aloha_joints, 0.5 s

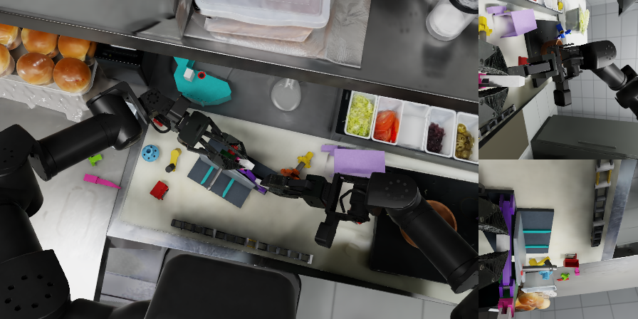R joints -47 -51 80 -86 47 -42 -4, 345 -35 102, 2 87 -49, 15 48 87, 22. L joints -51 48 -81 -79 49 -22 -66, 365 32 202, -29 -92 -25, -95 30 0, 15. Camera 153 -9 1110, 23 6 -97, 23 -97 0
[-0.896, 0.831, -1.406, -1.374, 0.861, -0.391, -1.146, 0.16, -0.824, -0.887, 1.396, -1.498, 0.824, -0.736, -0.078, 0.23]

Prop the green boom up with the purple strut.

[-0.929, 0.858, -1.424, -1.454, 0.815, -0.315, -1.088, 0.00, -0.824, -0.887, 1.396, -1.498, 0.824, -0.736, -0.078, 0.10]
